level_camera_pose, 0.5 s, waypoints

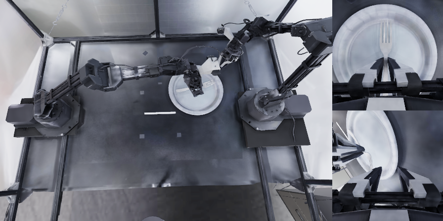R 253 807 483, -48 77 -43, 58 64 51, 34. L 147 826 396, 36 93 6, 22 -2 -98, 7. Camera 870, 0 95 31, 100 0 0
R563702371452577457558564551034 L537706349536593506522498402007

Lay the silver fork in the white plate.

R563702371453577458558564551034 L538710349537593507521498402000
